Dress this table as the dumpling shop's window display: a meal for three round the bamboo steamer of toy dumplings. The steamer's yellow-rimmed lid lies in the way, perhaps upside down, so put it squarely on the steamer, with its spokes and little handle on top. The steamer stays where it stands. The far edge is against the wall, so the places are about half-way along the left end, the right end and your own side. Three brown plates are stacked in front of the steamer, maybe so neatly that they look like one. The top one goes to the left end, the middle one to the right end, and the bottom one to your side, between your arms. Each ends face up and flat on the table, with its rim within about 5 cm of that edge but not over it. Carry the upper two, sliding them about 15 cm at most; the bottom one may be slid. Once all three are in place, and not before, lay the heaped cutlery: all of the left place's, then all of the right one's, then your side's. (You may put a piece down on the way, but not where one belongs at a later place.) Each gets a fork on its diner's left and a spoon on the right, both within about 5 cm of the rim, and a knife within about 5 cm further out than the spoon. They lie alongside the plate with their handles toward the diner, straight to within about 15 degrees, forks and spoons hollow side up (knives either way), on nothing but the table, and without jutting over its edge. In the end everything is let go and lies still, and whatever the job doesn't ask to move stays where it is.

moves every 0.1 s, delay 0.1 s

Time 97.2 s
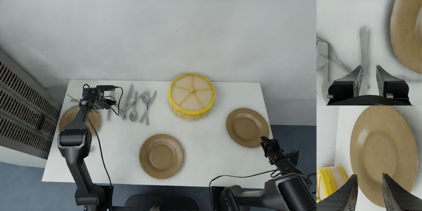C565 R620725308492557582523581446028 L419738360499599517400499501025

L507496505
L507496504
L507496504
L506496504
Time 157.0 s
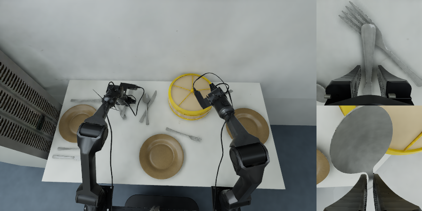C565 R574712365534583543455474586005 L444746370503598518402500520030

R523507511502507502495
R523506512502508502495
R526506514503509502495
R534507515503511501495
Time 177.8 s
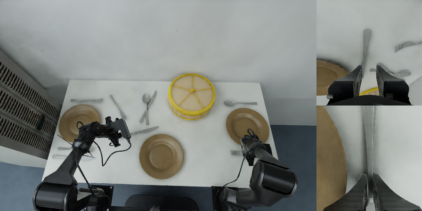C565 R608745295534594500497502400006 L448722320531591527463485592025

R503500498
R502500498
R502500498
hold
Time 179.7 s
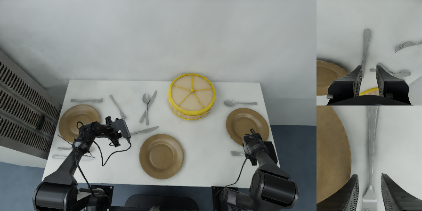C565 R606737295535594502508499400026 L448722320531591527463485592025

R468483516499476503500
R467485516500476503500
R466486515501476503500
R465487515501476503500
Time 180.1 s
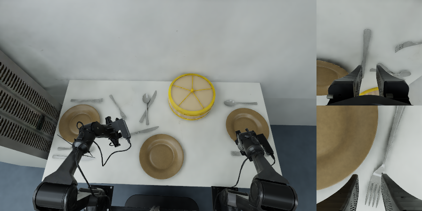C565 R597733300530595509535498406026 L448722320531591527463485592025

R465487514501476503500
R464488513501475503500
R463488512501475503500
R462489511501475504500
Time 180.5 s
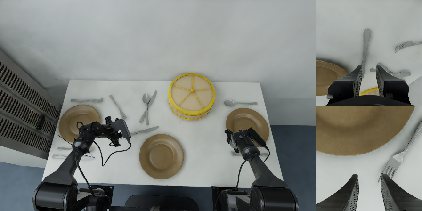C565 R587731304524596516560498420026 L448722320531591527463485592025

R461489510502476504500
R461489509502475504500
R460489509502475504500
R459489510503475504500
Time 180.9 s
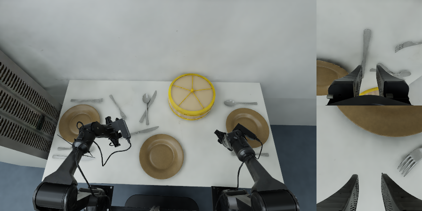C565 R576729306515597520579500439026 L448722320531591527463485592025

R458489509503475504500
R458489509503475504500
R457489510504475505500
R456489510504475505500
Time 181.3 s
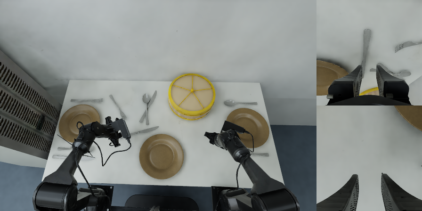C565 R565728308507597523593502463026 L448722320531591527463485592025

R454490510504475505500
R454491510504475505500
R453493511503475505500
R452493511503475505500
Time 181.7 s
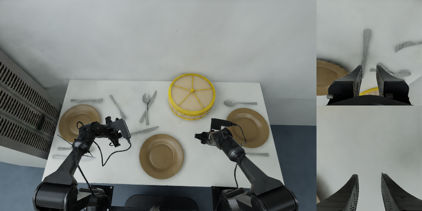C565 R552726311496597525599507491026 L448722320531591527463485592025

R451493512503475505500
R450493513503475505500
R450493514503475505500
R449494515504475505500
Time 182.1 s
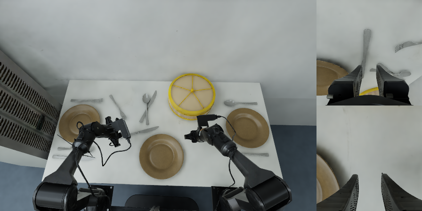C565 R538726315486596523598510519026 L448722320531591527463485592025

R464494511503483504500
R464495512503483504500
R460495514503481504500
R466495511503484504500
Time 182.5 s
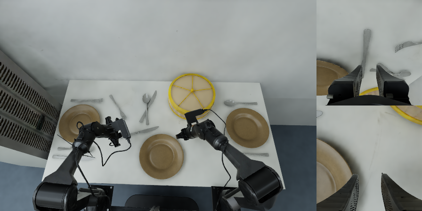C565 R527726320479595521591512539026 L448722320531591527463485592025

R463495510503483504500
R459496511503481504500
R467496510502485503500
R466497508502483503500
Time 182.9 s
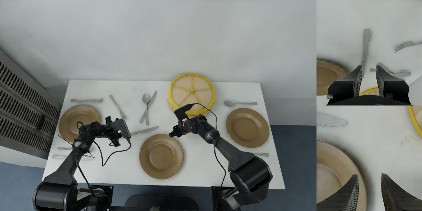C565 R516727324473594519582513556026 L448722320531591527463485592025

R461498508502480503500
R456499510503476503500
R453499509503475504500
R454499507503474504500
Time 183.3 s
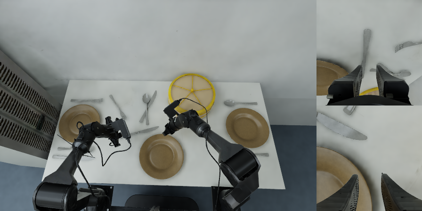C565 R505728329468594514567512573026 L448722320531591527463485592025

R455499505503474504500
R456500503503474504500
R457500502503475505500
R457500499504475505500
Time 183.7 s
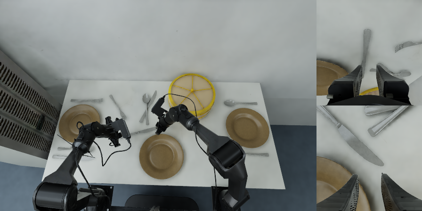C565 R492731332462592506543512589026 L448722320531591527463485592025

R458500498504475506500
R459500496504475506500
R460500495504475506500
R462500492505475506500
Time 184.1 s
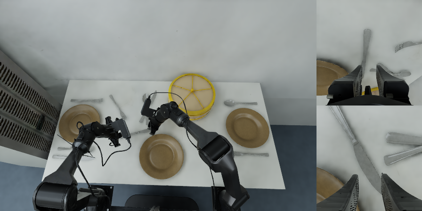C565 R480733333458591499517509598026 L448722320531591527463485592025

R463500491505475507500
R464500490505475507500
R465501489504476507500
R470502488504479507500
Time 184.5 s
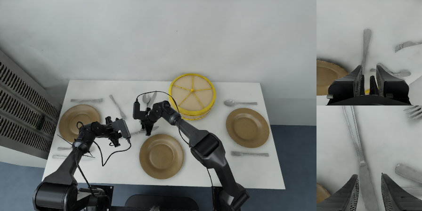C565 R469736332454588492490503599026 L448722320531591527463485592025

R473503488503481507500
R480507490502487505500
R486509493501492504500
R490509495500496503500
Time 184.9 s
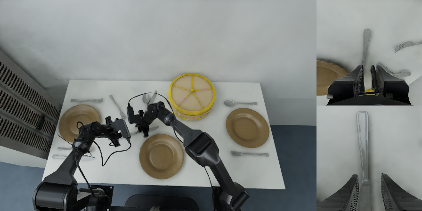C565 R464741329453587487474501597026 L448722320531591527463485592025

R491503496500498503500
R491502497500499503500
R491501498501499504500
R492503498500500503500
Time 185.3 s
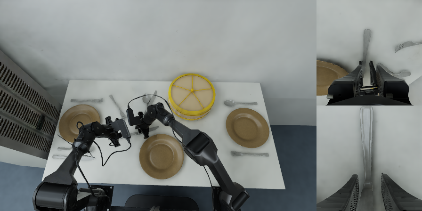C565 R463744329453587486473501596026 L448722320531591527463485592025

R492504497
R493504497
R492504497
R492501497500499503500
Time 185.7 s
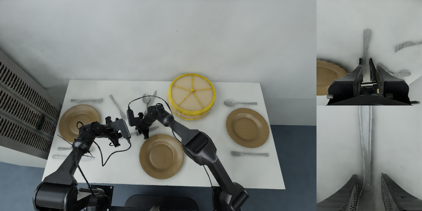C565 R463747329453587486473501596026 L448722320531591527463485592025

R492499497500499503500
R493499497
R494499497
R494499497
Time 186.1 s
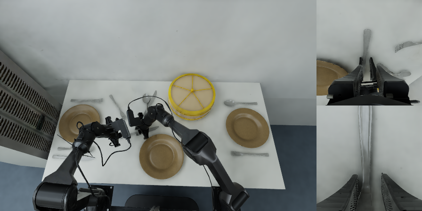C565 R463747329452587486472500596026 L448722320531591527463485592025

R494499497
R495499497
R497499498
R498499499
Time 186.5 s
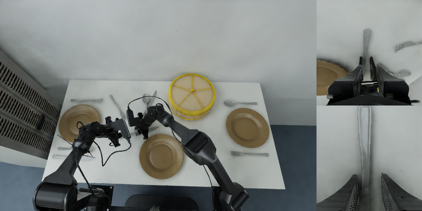C565 R462747329451586486473500596026 L448722320531591527463485592025

hold
hold
hold
R500499500500500500474
R500499500500500500474
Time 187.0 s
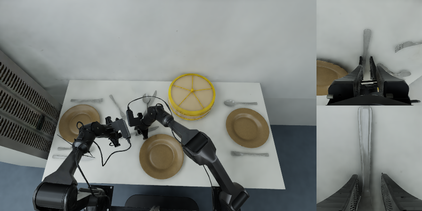C565 R462747329451586486473500596013 L448722320531591527463485592025

R500499500500500500488
R500499500500500500488
R500499500500500500488
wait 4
R500486500 L492498491502497500500
R501471499 L484495482503494499500
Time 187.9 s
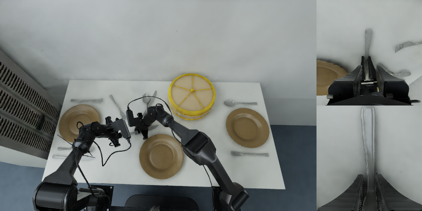C565 R462747329451586486473500596013 L447722319530591528462485591025

R503464502500503500490 L477493474505490500500
R504459505500506500490 L475492471506489500500
R504464506501506500490 L479494476506490499500
R510470511500512499490 L487497487504494500500
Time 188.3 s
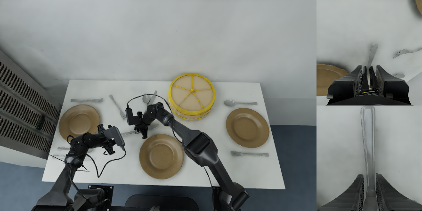C565 R462739328451586486477503597013 L439719310527589536453479586025

R516474516498517498490 L495498496502497500500
R522476521497523497490
R526478523496525497490
R528479524497526498490
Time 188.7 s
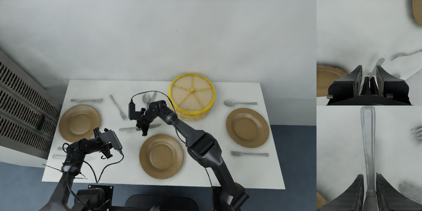C565 R468733332452588491497508600013 L438719309526589538452478585025

R528479525498526499490
R529478527499526499490
R530478528499526500490
R533477528499527500490
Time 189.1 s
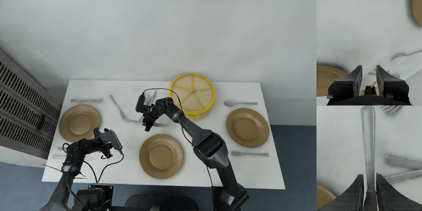C565 R477729338454589500524513596013 L438719309526589538451478584025

R535478529500527501490
R537478529501527501490
R538477529501527501490
R539477529501526501490
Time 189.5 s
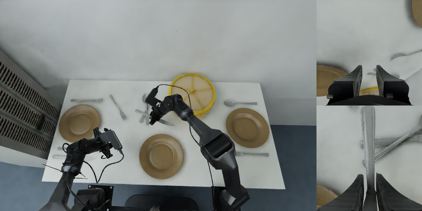C565 R489725344457590510551515585013 L438719309526589539451478584025

R541477529502525501490
R531482522502518501490
R531482521503518502490
R534482522503519502490
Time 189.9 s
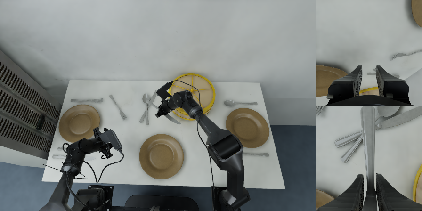C565 R499721350460590518569516571013 L438719309526589539451478584025

R531482520503517501490
R535481522503518501490
R538481522504518501490
R536482520504517501490
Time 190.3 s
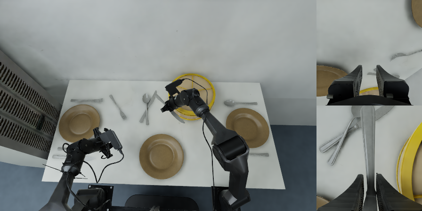C565 R509718354464590525581517556013 L438719309526589539451478584025

R539482521504517501490
R541482521504518501490
R540483520503517500490
R542483520503518500490
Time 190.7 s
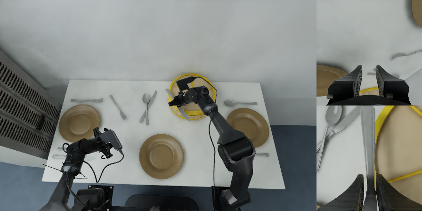C565 R520716358468590531589517542013 L438719309526589539451478584025

R544483520504518500490
R543482519504518500490
R545483518503518500490
R546484518503518499490
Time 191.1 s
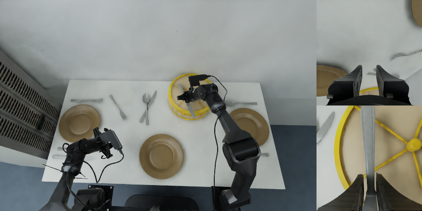C565 R534714363476590537596517522013 L438719309526589539451478584025

R545484517503517499490
R546485516503518499490
R547486516503518499490
R544487515502517499490
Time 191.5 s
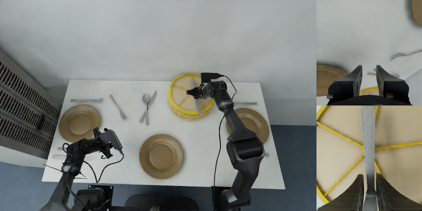C565 R547713367484590540599516503013 L438719309526589539451478584025

R545488515502518499490
R547492514501519499490
R542496512501517499490
R543498512501519499490
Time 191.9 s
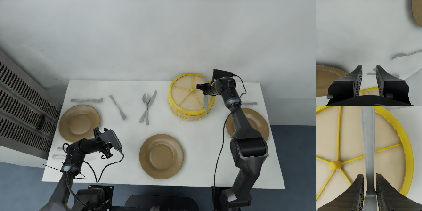C565 R560711370493590542597516483013 L438719309526589539451478584025

R545499512500520499490
R538498511501517499490
R541499510501518499490
R544501510501520499490
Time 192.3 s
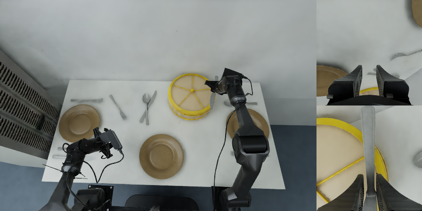C565 R571712372501591542592515465013 L438719309526589539451478584025

R535499508501516498490
R538501508501518499490
R540502509501521499490
R545505509501524499490
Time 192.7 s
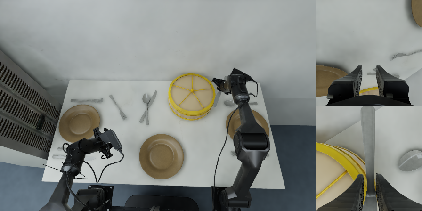C565 R581715374509591540583515447013 L438719309526589539451478584025

R547506508501526499490
R546507507502526499490
R544507507503526499490
R542508506504526499490
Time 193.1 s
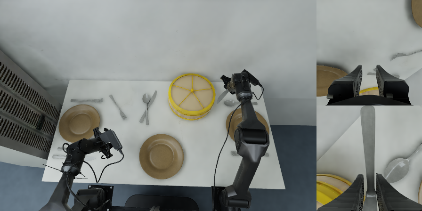C565 R593719376519592535565515425013 L438719309526589539451478584025

R540509505504526499490
R539509505504526499490
R538510504505526499490
R536510504506526499490
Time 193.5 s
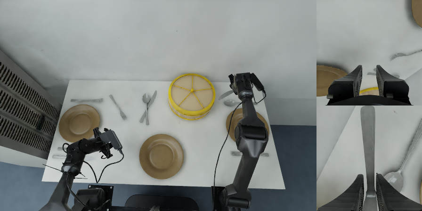C565 R603725377528591531541517411013 L438719309526589539451478584025

R535511503506526499490
R533512504507526498490
R532513503507526498490
R528512502507523498490
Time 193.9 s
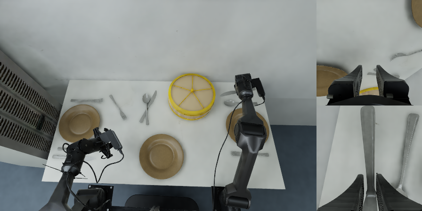C565 R610732378537589526514523404013 L438719309526589539451478584025

R526512502507520498490
R520513502505514498490
R516512503504509497490
R513510504504505497490
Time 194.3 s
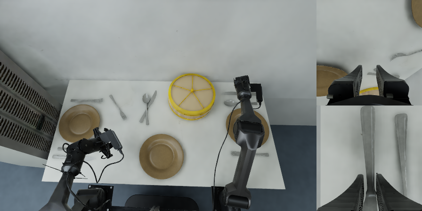C565 R614739377542588522496526403013 L438719309526589539451478584025

R511503504504503497490
R509502503503501498490
R508503502
R508505501
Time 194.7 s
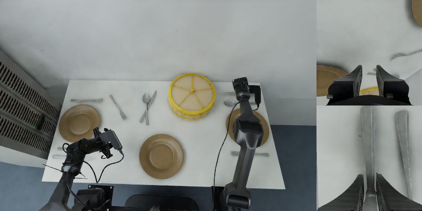C565 R615741378542587523494528404013 L438719309526589539451478584025

R508506501
R509506501
R509505501
R509503500
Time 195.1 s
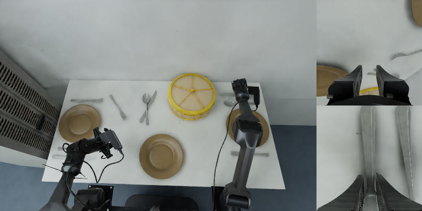C565 R615744378542587523494528404013 L438719309526589539451478584025

R508501500
R508501499
R507501499
R507500499
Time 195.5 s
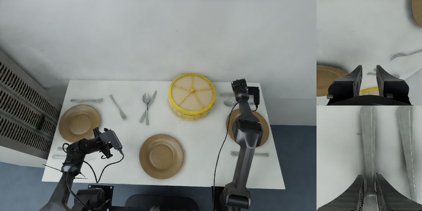C565 R615744379543587524495529404013 L438719309526589539451478584025

R507500499
R507500499
R507500499
R505500499
R503500500
hold
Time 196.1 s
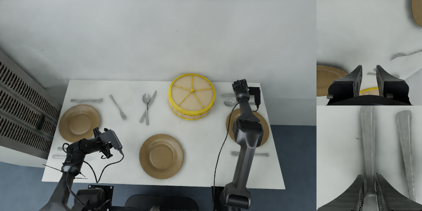C565 R617745378544587524495529404013 L438719309526589539451478584025

hold
hold
R500499500500500500514 L504499507499497499500
R500499500500500500513 L507498515498493498500
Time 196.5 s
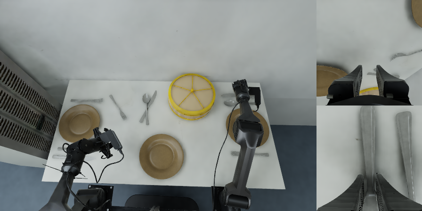C565 R617745378544587524495529404015 L438719309526588539450478584025

R500499500500500500510 L512497525497488497500
L516496532497485497500
R500487500 L519498535498483496500
R500474499 L520499537499483496500
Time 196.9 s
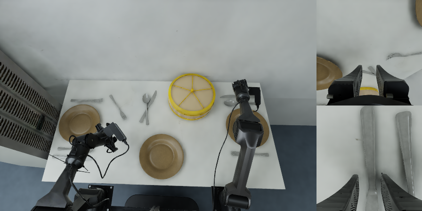C565 R617745378544586524495529404025 L442718317523589539436484575025

R499463493 L521501536500483496500
R497455486 L521502536500484496500
R497464488 L515501526500489497500
R495472479 L514502523501490498500
